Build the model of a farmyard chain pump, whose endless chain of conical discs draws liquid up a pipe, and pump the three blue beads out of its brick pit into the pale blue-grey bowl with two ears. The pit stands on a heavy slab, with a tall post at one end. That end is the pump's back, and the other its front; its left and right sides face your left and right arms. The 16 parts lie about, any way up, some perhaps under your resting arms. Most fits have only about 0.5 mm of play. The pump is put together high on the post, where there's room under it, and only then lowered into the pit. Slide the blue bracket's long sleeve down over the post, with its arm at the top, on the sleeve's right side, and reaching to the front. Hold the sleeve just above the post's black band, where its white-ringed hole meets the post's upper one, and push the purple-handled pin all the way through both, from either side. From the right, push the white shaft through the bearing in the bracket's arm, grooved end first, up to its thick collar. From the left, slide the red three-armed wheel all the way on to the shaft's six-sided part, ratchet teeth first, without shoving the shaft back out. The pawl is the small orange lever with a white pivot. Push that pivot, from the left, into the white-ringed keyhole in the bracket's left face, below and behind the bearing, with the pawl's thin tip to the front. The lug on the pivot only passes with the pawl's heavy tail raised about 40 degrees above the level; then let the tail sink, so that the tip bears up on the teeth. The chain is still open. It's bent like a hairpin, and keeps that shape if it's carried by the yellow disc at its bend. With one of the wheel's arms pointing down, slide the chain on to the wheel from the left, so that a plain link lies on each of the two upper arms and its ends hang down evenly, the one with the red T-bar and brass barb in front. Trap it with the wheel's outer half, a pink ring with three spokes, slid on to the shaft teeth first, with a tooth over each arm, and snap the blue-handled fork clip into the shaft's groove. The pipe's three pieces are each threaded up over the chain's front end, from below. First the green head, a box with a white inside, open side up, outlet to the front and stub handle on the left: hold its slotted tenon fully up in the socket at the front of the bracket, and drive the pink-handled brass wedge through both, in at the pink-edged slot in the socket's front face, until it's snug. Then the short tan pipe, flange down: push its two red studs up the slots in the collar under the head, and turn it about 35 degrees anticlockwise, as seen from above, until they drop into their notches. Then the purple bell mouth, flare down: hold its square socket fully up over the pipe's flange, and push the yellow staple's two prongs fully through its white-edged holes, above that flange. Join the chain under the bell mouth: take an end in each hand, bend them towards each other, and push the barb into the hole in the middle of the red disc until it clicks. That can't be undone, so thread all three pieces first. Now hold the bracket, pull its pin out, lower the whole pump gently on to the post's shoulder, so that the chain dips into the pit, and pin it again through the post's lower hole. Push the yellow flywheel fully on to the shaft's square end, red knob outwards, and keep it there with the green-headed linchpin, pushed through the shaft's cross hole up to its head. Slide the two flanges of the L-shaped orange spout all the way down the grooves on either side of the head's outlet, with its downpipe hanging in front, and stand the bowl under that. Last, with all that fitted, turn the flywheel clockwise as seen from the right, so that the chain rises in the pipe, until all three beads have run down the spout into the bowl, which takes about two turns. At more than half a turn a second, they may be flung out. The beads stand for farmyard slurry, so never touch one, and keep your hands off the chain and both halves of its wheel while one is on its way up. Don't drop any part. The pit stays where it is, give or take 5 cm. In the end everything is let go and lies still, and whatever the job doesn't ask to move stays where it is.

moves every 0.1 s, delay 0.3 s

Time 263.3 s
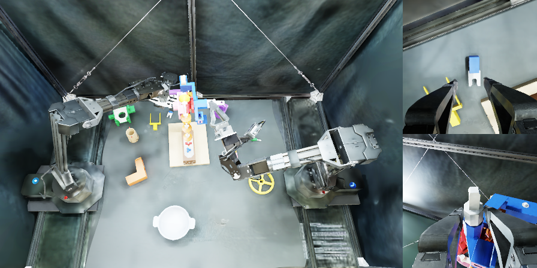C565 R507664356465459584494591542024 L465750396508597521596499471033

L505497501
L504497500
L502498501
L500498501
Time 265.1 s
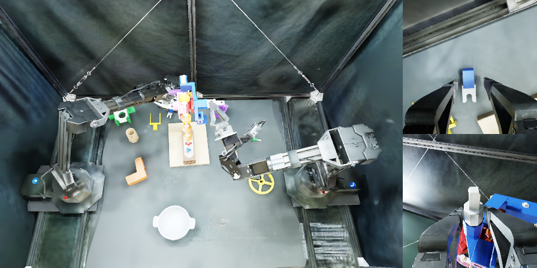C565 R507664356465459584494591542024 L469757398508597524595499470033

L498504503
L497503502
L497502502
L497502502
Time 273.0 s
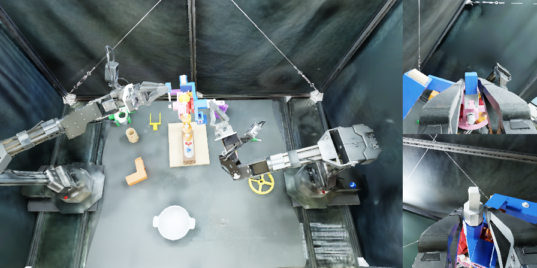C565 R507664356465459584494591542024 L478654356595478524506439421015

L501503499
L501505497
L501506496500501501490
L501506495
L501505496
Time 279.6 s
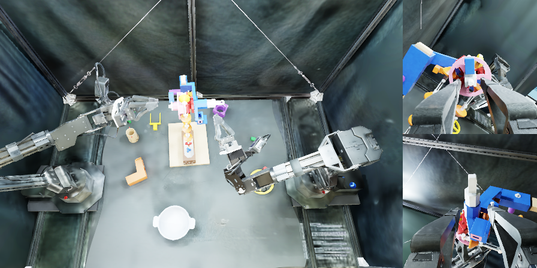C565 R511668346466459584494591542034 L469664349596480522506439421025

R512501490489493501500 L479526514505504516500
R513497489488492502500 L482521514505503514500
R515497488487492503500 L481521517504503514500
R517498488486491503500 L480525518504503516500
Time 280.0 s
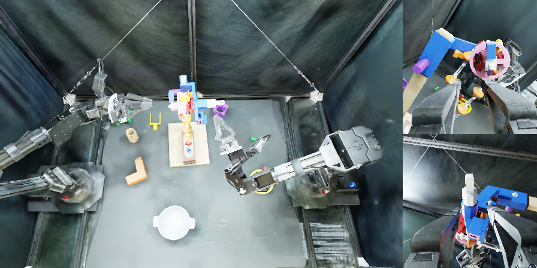C565 R512669346463462585494592538034 L462672354598496518513442420025

R515498489488492503500 L482522517503503514500
R514499489487492502505 L481522518503502514500
R515499488486491502505 L480524519503503516500
R514499488488492502500 L482521518503503514500
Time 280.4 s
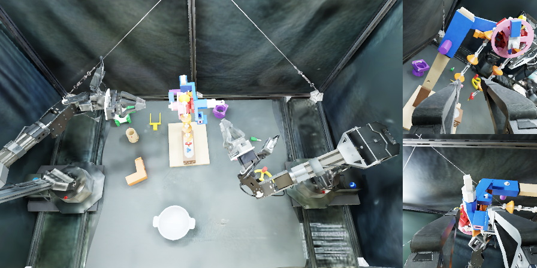C565 R517669341455475586489597523034 L454681359598514515520448417025

R514499488488491502500 L481522519503502514500
R515500488487491501500 L480524519503503515500
R513500489488492501500 L482521517503503514500
R513500488488491501500 L480522519503503514500
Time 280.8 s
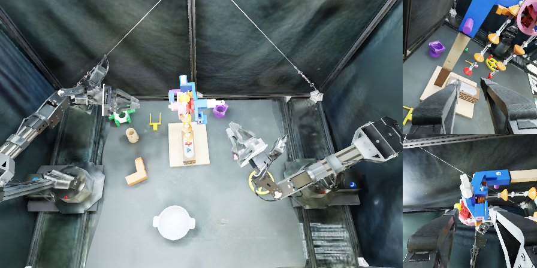C565 R522669337448487584484599505038 L446690365594532511525454415025

R514501486487491501500 L479524519504503515500
R512501487489492500500 L481521518504502513500
R512500487488491501505 L481522519504502514500
R513501487487490501505 L480523521504503515500
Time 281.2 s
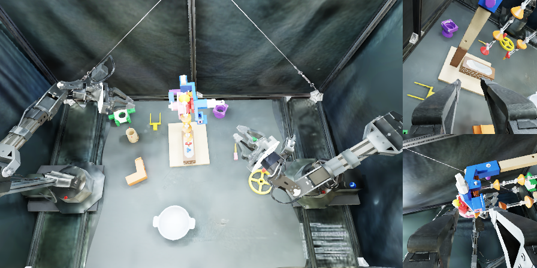C565 R526669334441498580483598490038 L440697369588546508529460413025

R512501488489491501500 L481520519503503514500
R512502486488491500500 L480521519504503514500
R512501485487490500500 L479524521504503515500
R511501486489491500500 L482521520504503513500
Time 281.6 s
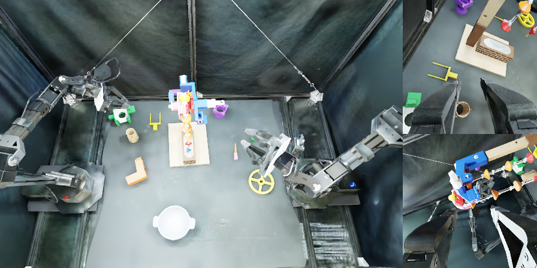C565 R532669329431510572483594470042 L431707375577564506533469411025

R506501491494495500500 L481521520504503514495
R501501495 L479523521505503515495
R499501498 L481521520505502513500
R498501499 L481522520505503514500
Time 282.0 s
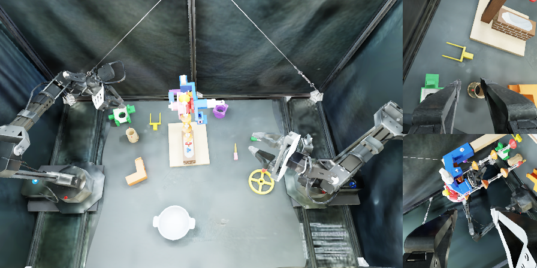C565 R536669325425520563485588455042 L423716380565576504533477409024

R498501499 L479523522505503516500
R498501499 L482520520504503514500
R498501499 L483520520504503513500
L484519519504503513500
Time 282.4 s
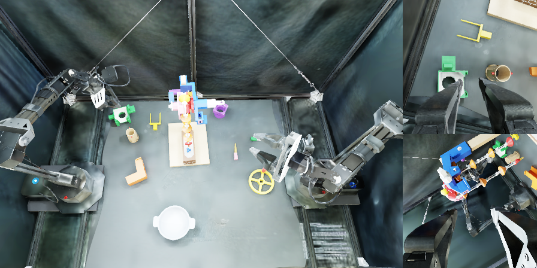C565 R537669324424520562486587454042 L415724386550587504533486407020

L485518518505502512500
L491511514504502509500
L498510511503502505500
L503511508503501503500
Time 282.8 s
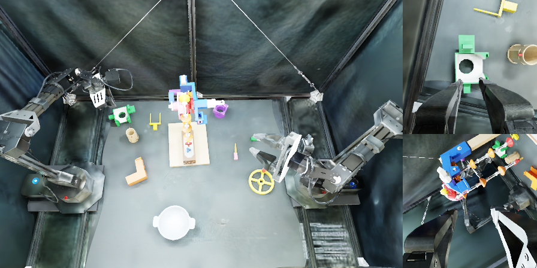C565 R537670324424520562486588454042 L407732392534594505532493405020

L504511507503501502500
L505509505
L504509503
L503508502501500501500
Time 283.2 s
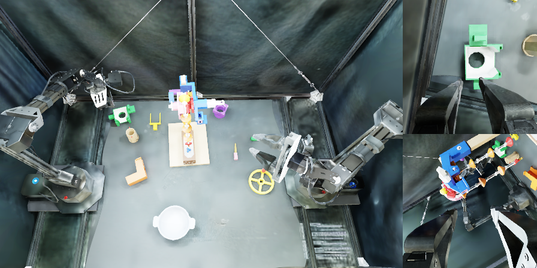C565 R536670324424521562487588454042 L405736394527596506531497405020

L504508502
L504509501
L504507501501501501500
L504504500
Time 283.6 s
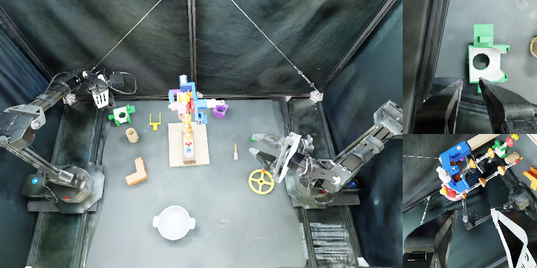C565 R536670324424520562487588454042 L405740396525596507531499405020

L504502500
L504500500
L504500499
L504500499
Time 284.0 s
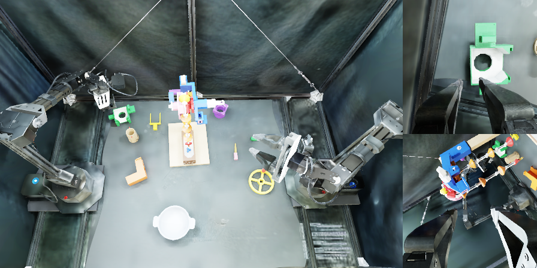C565 R536670324424520562487588454042 L405742396524597507530499405020

L504499500
L504499500
L502499500
hold
hold
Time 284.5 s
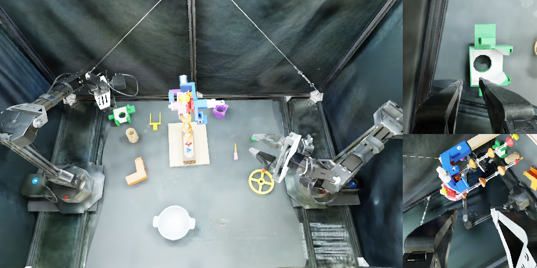C565 R536670324424520562487588454042 L405742396524597507530499405020

hold
L503508500
L504514501
L505518501501499500500
L503514501
L502513501
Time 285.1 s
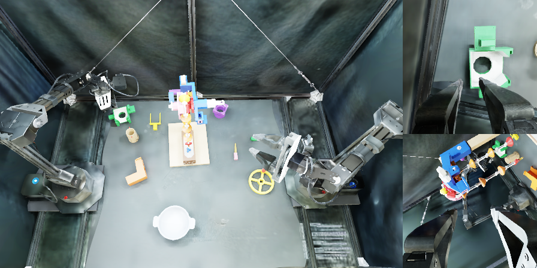C565 R536670324424520562487588454042 L406743396524597508530500405020

L502513500
L503513500
L503512500
L502511500
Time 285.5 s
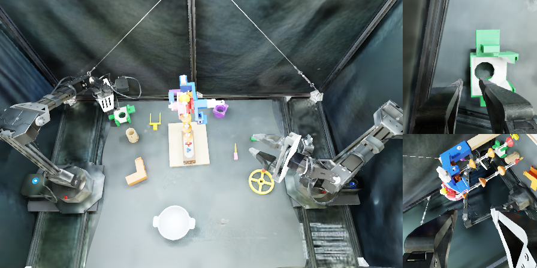C565 R536670324424520562487588454042 L407747397525596509531501405020

L502511500
L502511500
L501508499
L500505499
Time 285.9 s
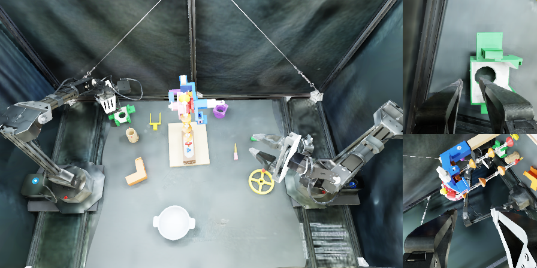C565 R536670324424520562487588454042 L408750397525596509532501405020

L500503499
L500503499
L500503499
L500503500
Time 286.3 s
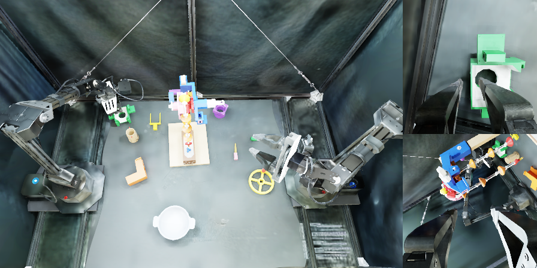C565 R536670324424520562487588454042 L408752397525596509532501405020

hold
hold
hold
hold
hold
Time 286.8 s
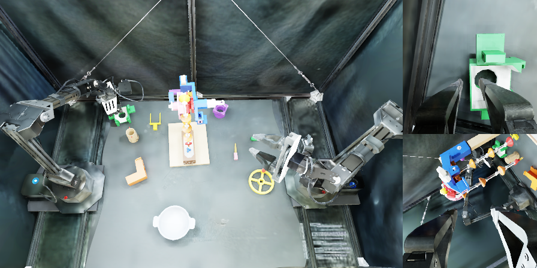C565 R536670324424520562487588454042 L408753397524597509531501405020

hold
L499499500500500500479
L499499500500500500479
L500499500500500500492
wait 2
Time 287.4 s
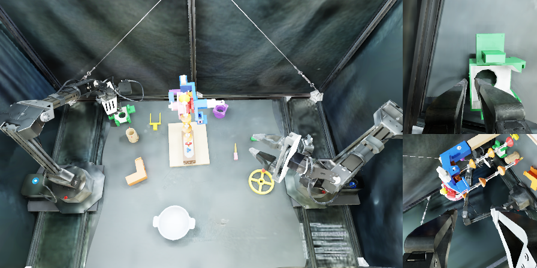C565 R536670324424520562487588454042 L408753397524597508531501405008

hold
L499496501
L499493500
L500481500
L500470502
L501460504
L501457505
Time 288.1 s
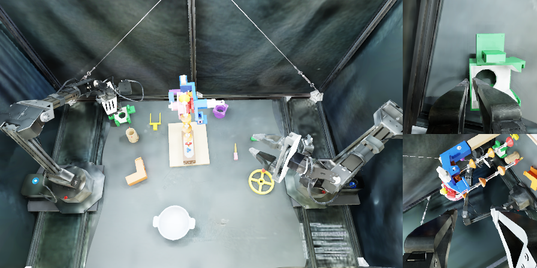C565 R536670324424520562487588454042 L408752396524597507531499405003

L501468504
L501481504
L501488504
L501490504
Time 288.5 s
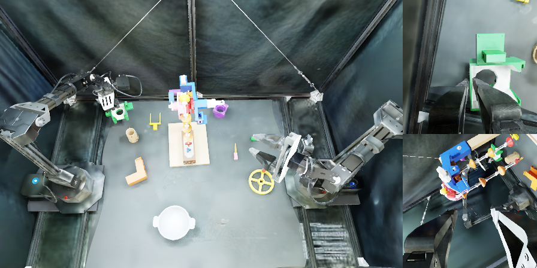C565 R536670324424520562487588454042 L408744396524597506530498405003

L501490504
L501491505
L501492504
L500496502
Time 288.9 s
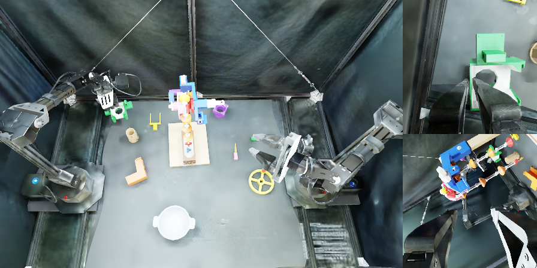C565 R536670324424520562487588454042 L408741396524597506530499405003

L500498501
hold
hold
hold
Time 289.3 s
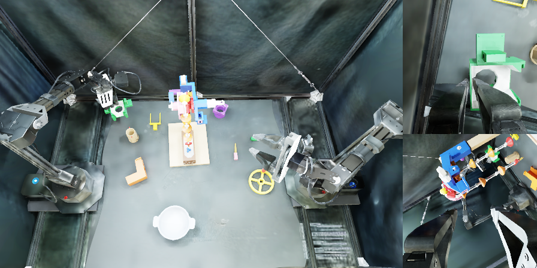C565 R536670324424520562487588454042 L408739397524597508531500405003

hold
L515488487502504502497
L528475474503509504497
L538468461505513505497
L537468454505514505497
L529470452506512505497
L524471451507511506497
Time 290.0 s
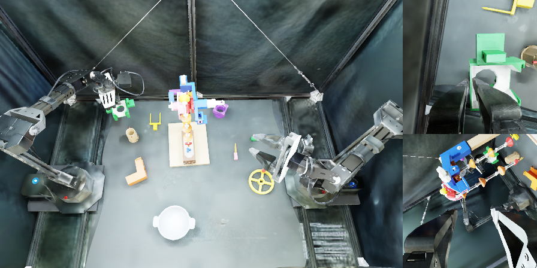C565 R536670324424520562487588454042 L414733393522597511526504404003

L520471449508511505497
L516470449509511504497
L511470448509511503497
L507471448510510503497
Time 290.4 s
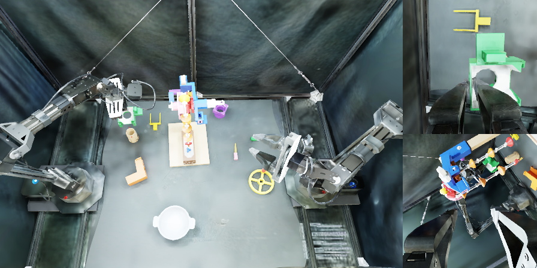C565 R536670324424520562487588454042 L426719377519597517512515402003

L505470449511509501497
L505470450511509500497
L511469454509508500497
L518467458507506501497
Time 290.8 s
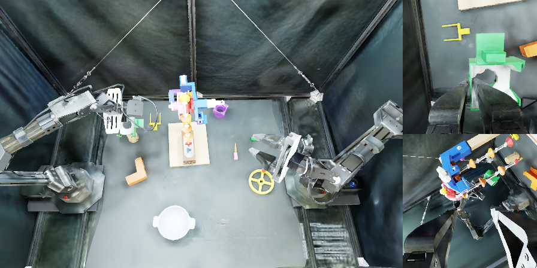C565 R536670324424520562487588454042 L431707361520595525502526403003

L526474468505504503497
L530482475503502505497
L533488480502500506497
L524494489502500505497
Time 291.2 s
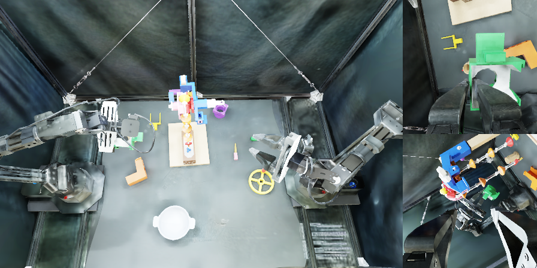C565 R536670324424520562487588454042 L436693342526590534493537407003

L526501489501500506497
L533504488500499507497
L539506485500499509497
L529506488501500507497
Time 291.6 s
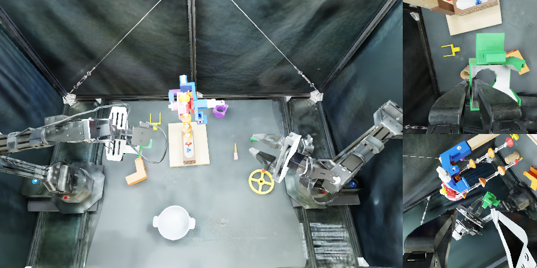C565 R536670324424520562487588454042 L445687335523591535491538408003

L528509489501499506497
L532512487501498507497
L538515484501498508497
L527512488501500507497
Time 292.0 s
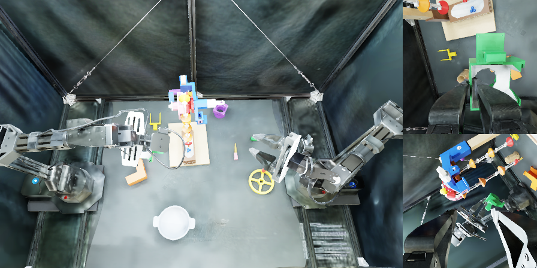C565 R536670324424520562487588454042 L456687330517593534490536407003

L525514488501499507497
L528517486501499507497
L532522481501499508497
L523517485501499506497
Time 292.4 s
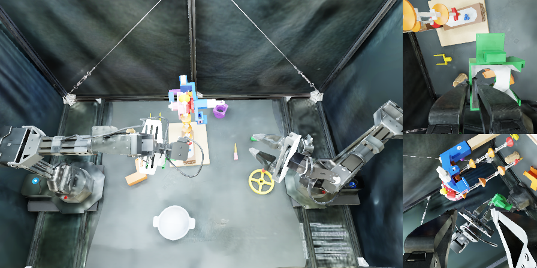C565 R536670324424520562487588454042 L466690326510594534489535407003

L521518484501499506497
L523521483502498506497
L527526479502499507497
L519519485502500505497
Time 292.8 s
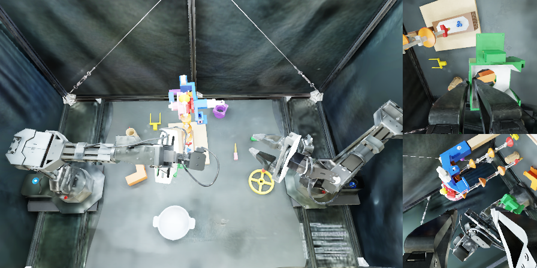C565 R536670324424520562487588454042 L475694320504594533488534407003

L519521487501500504497
L522525487500499504497
L525531485499498504497
L518523488
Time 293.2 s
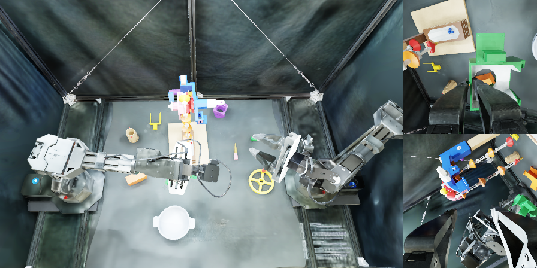C565 R536670324424520562487588454042 L483701314498594534487533407003

L518524492498500501497
L522528496496500499497
L528534497495500499497
L520525500496499499497
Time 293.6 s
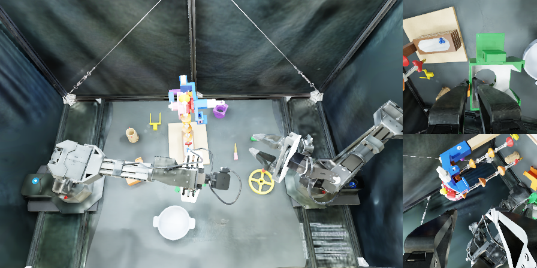C565 R536670324424520562487588454042 L490708310495595532488531406003

L521524506495498497497
L525526510493498495497
L530531512491497493497
L521522511494498496497
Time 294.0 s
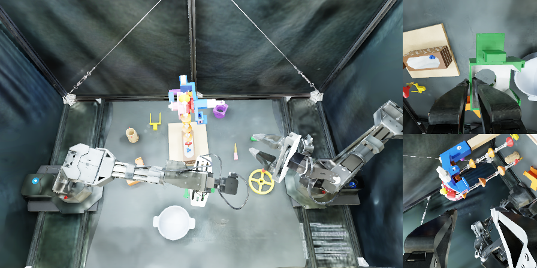C565 R536670324424520562487588454042 L497717307497597526487525404003

L522521513493497494497
L526523513491497492497
L529526516490497491497
L529527521490496491497
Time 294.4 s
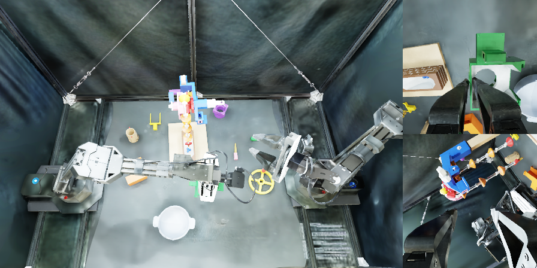C565 R536670324424520562487588454042 L505725310504599517492517402003

L530527522490495490497
L528525521491495490497
L520526517494496493497
L512528512496498496497
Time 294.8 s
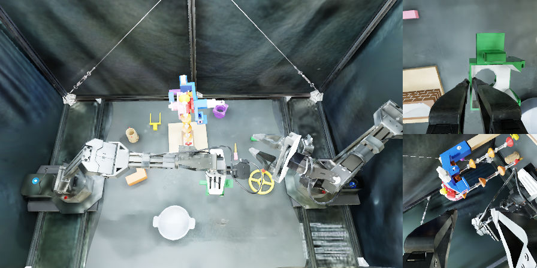C565 R536670324424520562487588454042 L515733314515599505498506400003

L507528508498499498497
L503522506
L500519505
L498518505
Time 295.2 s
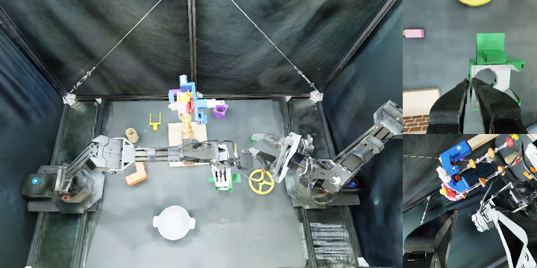C565 R536670324424520562487588454042 L522740319524597499503498400003

L498517505
L498516505
L497515505
L498515505
